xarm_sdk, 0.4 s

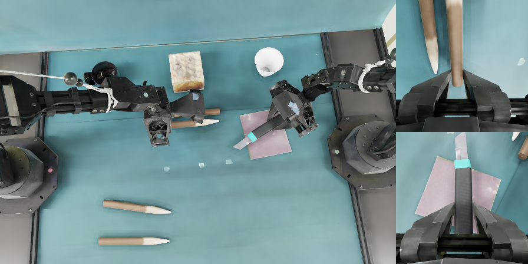R 94 -225 45, -22 51 -83, 89 45 4, 26. L 112 83 35, 0 -2 -100, -100 -1 0, 16. Camera -184 -9 965, 28 -1 -96, -7 -100 -1
right.set_servo_cartesian([94.3, -225.2, 45.4, 177.4, -33.8, 118.4])
right.set_gripper_position(338)
left.set_servo_cartesian([112.5, 82.8, 35.4, 179.8, -1.3, -89.2])
left.set_gripper_position(206)

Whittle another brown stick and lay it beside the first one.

right.set_servo_cartesian([88.3, -230.2, 27.8, 178.9, -34.4, 118.2])
right.set_gripper_position(0)
left.set_servo_cartesian([116.3, 77.6, 25.2, 180.2, -1.9, -89.8])
left.set_gripper_position(6)
